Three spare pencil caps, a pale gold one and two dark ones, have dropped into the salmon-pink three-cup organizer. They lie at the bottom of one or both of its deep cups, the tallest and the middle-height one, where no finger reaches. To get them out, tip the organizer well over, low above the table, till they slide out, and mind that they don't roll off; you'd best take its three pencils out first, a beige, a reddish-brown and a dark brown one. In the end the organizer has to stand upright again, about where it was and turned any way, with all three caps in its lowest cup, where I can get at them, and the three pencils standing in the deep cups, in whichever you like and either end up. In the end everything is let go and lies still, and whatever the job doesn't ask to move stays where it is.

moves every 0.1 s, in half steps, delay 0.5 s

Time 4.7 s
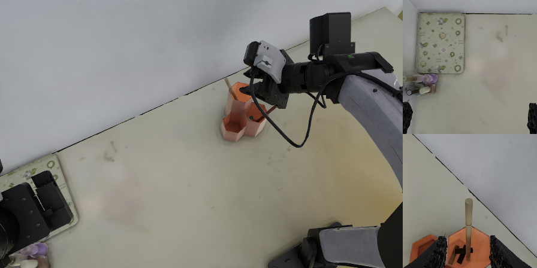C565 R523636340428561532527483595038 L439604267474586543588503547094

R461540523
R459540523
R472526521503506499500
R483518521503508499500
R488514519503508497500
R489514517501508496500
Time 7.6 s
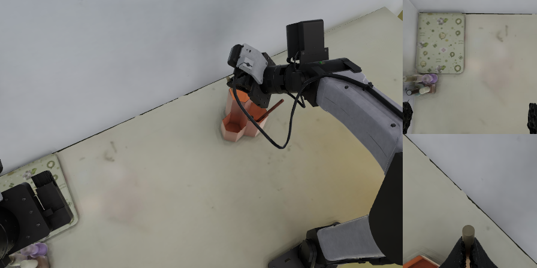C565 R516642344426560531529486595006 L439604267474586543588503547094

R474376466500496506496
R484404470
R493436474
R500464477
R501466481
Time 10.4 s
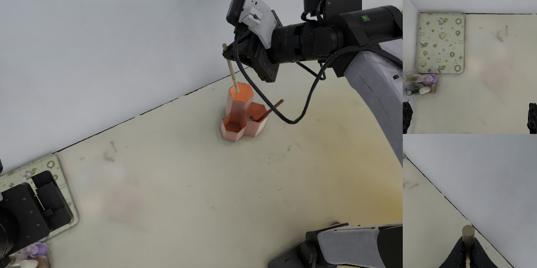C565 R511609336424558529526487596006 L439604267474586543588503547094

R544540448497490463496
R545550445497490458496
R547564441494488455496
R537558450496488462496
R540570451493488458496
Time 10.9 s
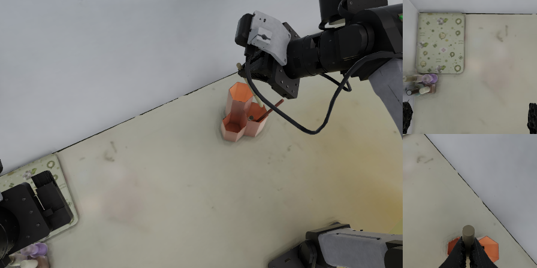C565 R519610325436572526520483597006 L439604267474586543588503547094

R541578454492488454496
R537566461494490461496
R538570463495490457496
R542576465495490453496
R536564469496490462496
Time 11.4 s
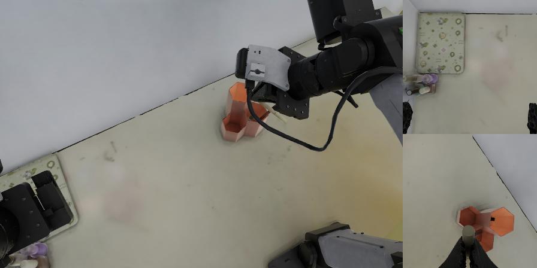C565 R524617318451584522511481598006 L439604267474586543588503547094

R537570476497490458496
R538576480498490454496
R531564482497490463496
R532568489499492459496
R532578495498492454496
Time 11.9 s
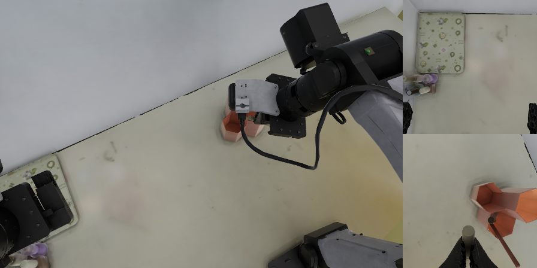C565 R528631311472595514500486599006 L439604267474586543588503547094

R528572494496494462496
R530580494495494457496
R532584500497496454496
R527570496496496460496
R529578498496496455496
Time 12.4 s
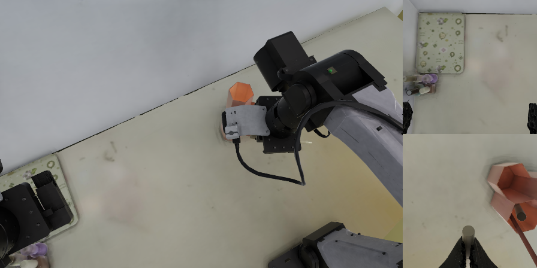C565 R531640307490599512490487599006 L439604267474586543588503547094

R532580502498496454496
R529568498496496460496
R531572497497496463496
R530564501500498468496
R529568496498496467496
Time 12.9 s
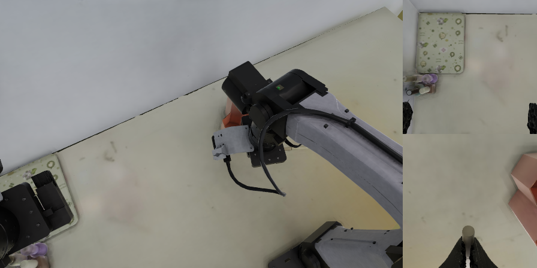C565 R531654306512599509482494598006 L439604267474586543588503547094

R527556496498498471496
R527546496498498478496
R527540496499500480496
R528540494498500482496
R530534490496500481496
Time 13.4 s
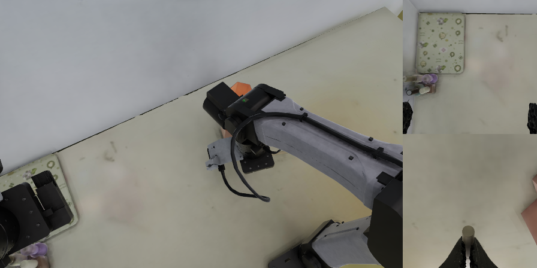C565 R532667306528596507478499598006 L439604267474586543588503547094

R530528490496498483496
R528528489495498485496
R529530486495498485496
R532528484496498483496
R532526484495498485496
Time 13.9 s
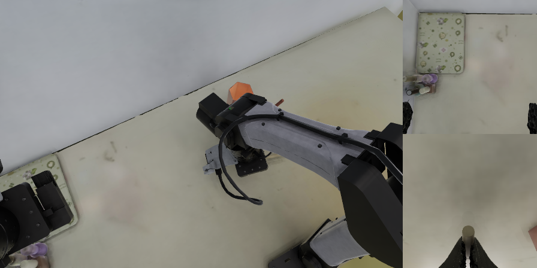C565 R532672307530595508478498598006 L439604267474586543588503547094

R529526486495498485496
R529522486493498484496
R531520486494498483496
R532516484494498483496
R532514484493498484496
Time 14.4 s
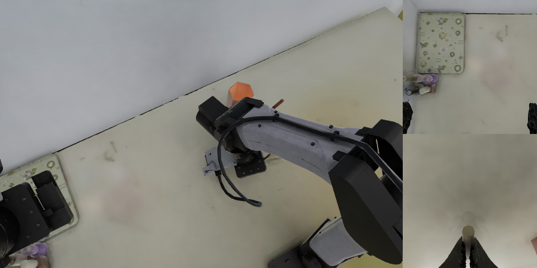C565 R532675308530595509478497598006 L439604267474586543588503547094

R533514483493498484522
R533514483493500484522
R527510485493500484516
R519506490495500490500
R514500492497500492500
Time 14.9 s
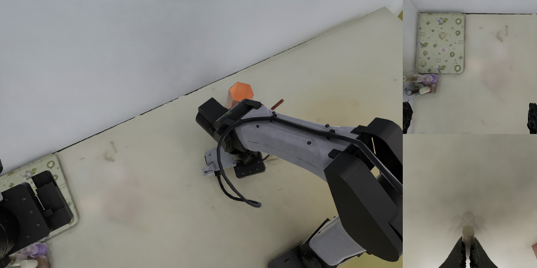C565 R532676308530595509478497598008 L439604267474586543588503547094

R512498492
R508498490
R505500491
R504500495
hold
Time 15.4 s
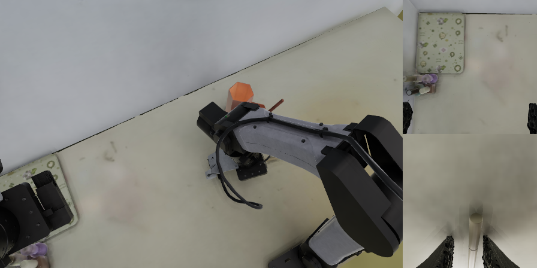C565 R534677307535593509478500597026 L439604267474586543588503547094

hold
hold
hold
hold
hold
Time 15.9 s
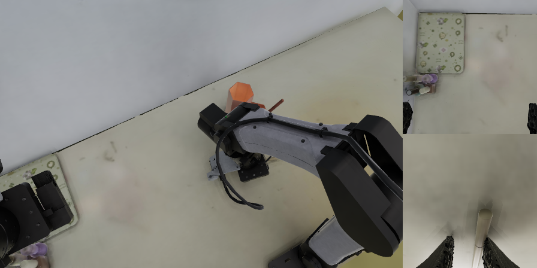C565 R536677306537593507478502597026 L439604267474586543588503547094

hold
hold
R498456495503498499500
R495410490505496498500
R492392482517488489500
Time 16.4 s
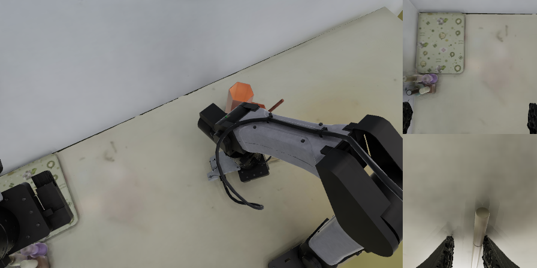C565 R536677306537593507478502597026 L439604267474586543588503547094

R488386482532482484500
R491402479537478476500
R494412487537480471500
R485414511541482471505
R476412529544482474505
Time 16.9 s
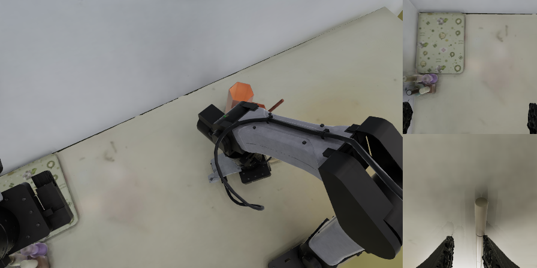C565 R535671304540591508476502597026 L439604267474586543588503547094

R469422546545480472505
R468436554544478470500
R470446561543478467500
R472450562541478471500
R475456553534482479500
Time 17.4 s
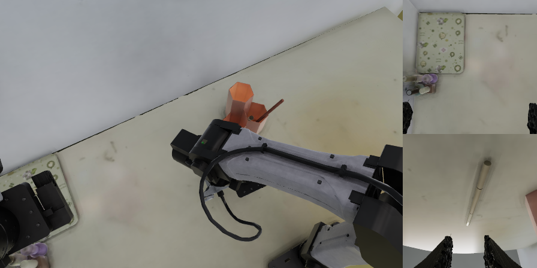C565 R530655301552578536457487589031 L439604267474586543588503547094

R481462548529484486500
R483468545523486490500
R483474543521488491500
R481478542517488494500
R480482540517488496500
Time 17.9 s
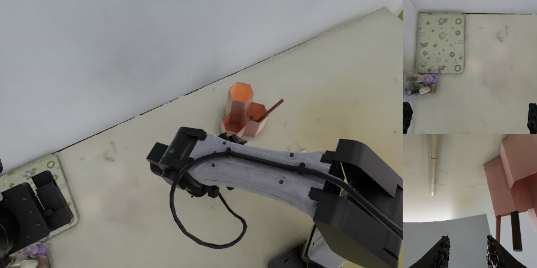C565 R526650309559560555444480581033 L439604267474586543588503547094

R480482540514490497500
R482484540514492497500
R483486538514492497500
R483486534513492501500
R483486528510494502500
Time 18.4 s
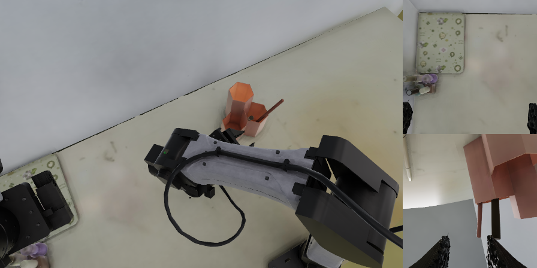C565 R524648313559550564438478575033 L439604267474586543588503547094

R487486523507494503500
R488486519507496503500
R488486519507496503500
R489486517507496503500
R490488515506498502500
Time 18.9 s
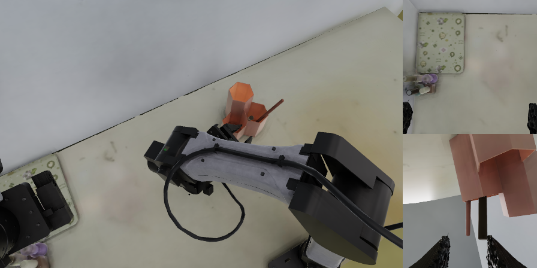C565 R524648317558546567435477573033 L439604267474586543588503547094

R491490512
R493492506
hold
hold
hold
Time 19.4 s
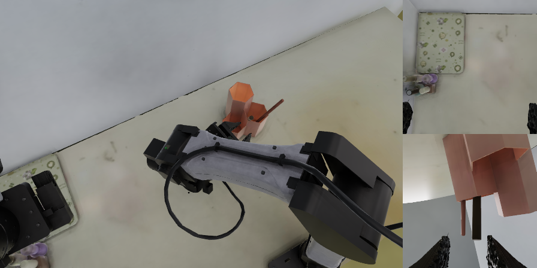C565 R523647318557545568434475571033 L439604267474586543588503547094

R512512518
R527524536501500498500
R535530542
R536528535
R518516524
R510506519505496504500
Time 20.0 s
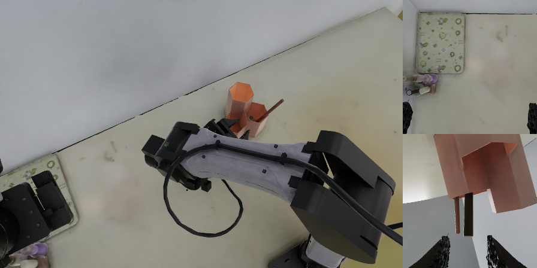C565 R522646319557545569434474571033 L439604267474586543588503547094

R508500514505496504500
R510500508
R509498504503498503489
R509496499503498503489
R508496497503500503494
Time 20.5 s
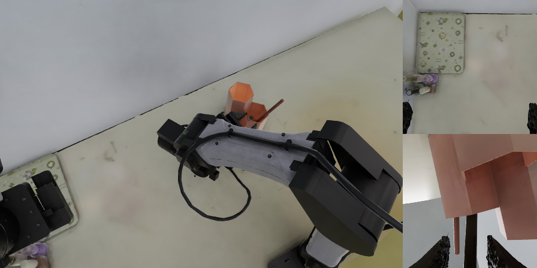C565 R528652327559544568435477572033 L439604267474586543588503547094

R508496495
R508496495
R508496495
R508496495501500503478
R505496498501500503478
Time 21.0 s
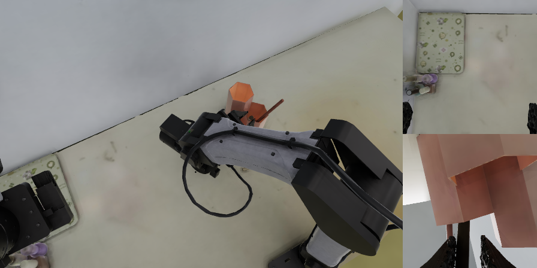C565 R528653328558544569434476571023 L439604267474586543588503547094

R503498499501500503493
R500500500500500500493
R500502500500500500493
hold
hold
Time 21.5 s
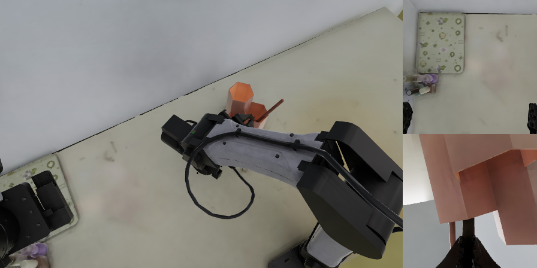C565 R529652328557544569434475571008 L439604267474586543588503547094

R507480498491498507493
R513460499484494513493
R511434489483494515493
R502426477484494513493
R492428465483494504493
R490428460483496500493
R491424451486496499493
